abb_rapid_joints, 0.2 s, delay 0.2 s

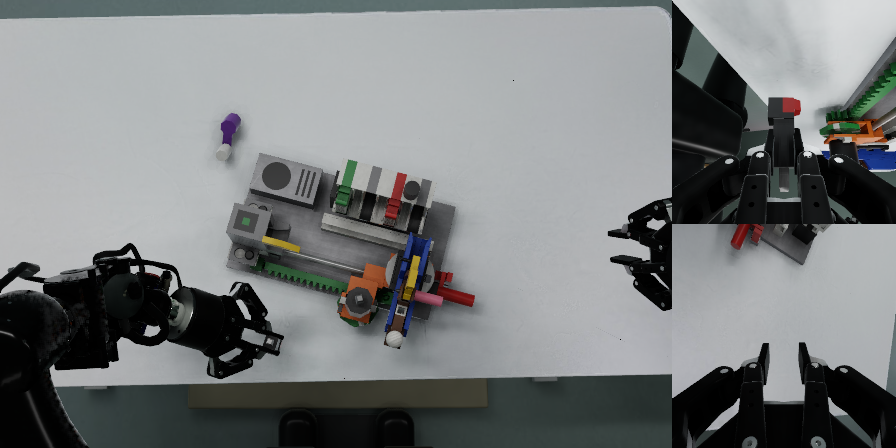R joints 122 -58 -73 85 46 26 -31, 371 -344 203, 29 37 -88, 93 11 35, 32. L joints -90 23 61 -83 -72 -37 27, 260 117 84, -19 -68 -71, 96 -28 1, 19. Camera 186 27 1243, 21 0 -98, -1 -100 0
T_ROB_R: MoveAbsJ [122.1,-57.9,-73.1,85.0,46.3,26.1,-30.6], vmax, fine, tool0;
T_ROB_R: g_MoveTo 31.5;
T_ROB_L: MoveAbsJ [-90.4,23.3,61.1,-82.9,-71.8,-36.5,27.1], vmax, fine, tool0;
T_ROB_L: g_MoveTo 18.6;

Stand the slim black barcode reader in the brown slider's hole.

T_ROB_R: g_MoveTo 31.8;
T_ROB_L: MoveAbsJ [-92.2,24.2,61.3,-84.4,-72.1,-36.1,27.4], vmax, fine, tool0;
T_ROB_L: g_MoveTo 0.0;
